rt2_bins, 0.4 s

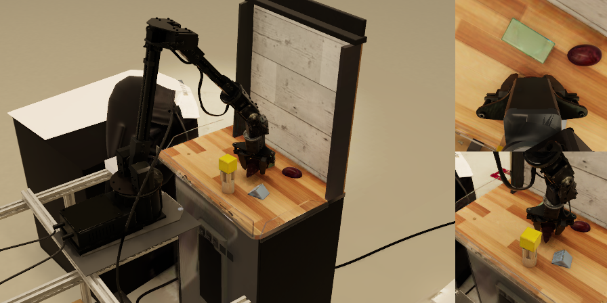R 301 2 26, 21 12 -97, 48 -88 -1, 34. Camera -432 -883 775, 51 68 -53, 80 -60 0

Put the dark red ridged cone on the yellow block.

0 125 126 137 106 166 124 255
